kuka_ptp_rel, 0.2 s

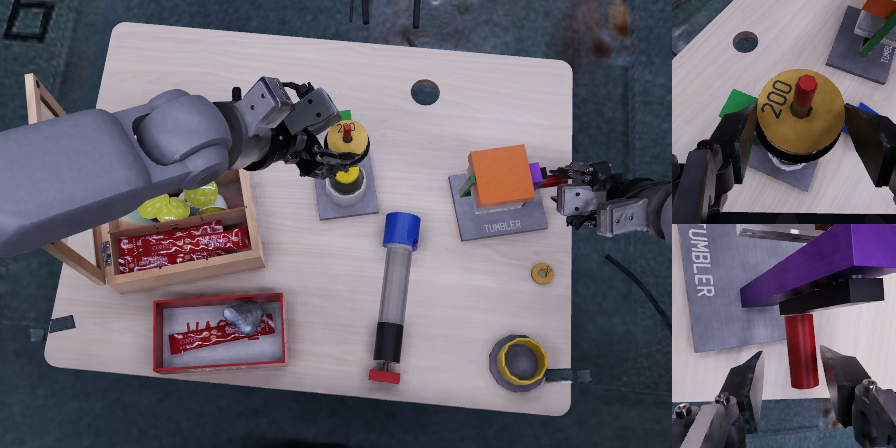R joints -17 31 -27 77 -8 9 -47, 590 -307 66, 41 37 -84, 84 20 50, 40. L joints -47 -54 99 -96 -97 17 4, 574 20 212, 38 -55 -74, -82 -57 0, 56. Camera 169 -5 1165, 29 3 -96, 9 -100 0

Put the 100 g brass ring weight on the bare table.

R: PTP_REL {A1 0.07, A2 -1.29, A3 0.32, A4 1.37, A5 0.71, A6 -0.23, A7 -0.65}
R: GRIP(40.0)
L: PTP_REL {A1 -0.73, A2 0.34, A3 -0.38, A4 -0.18, A5 -0.21, A6 0.89, A7 0.36}
L: GRIP(15.2)
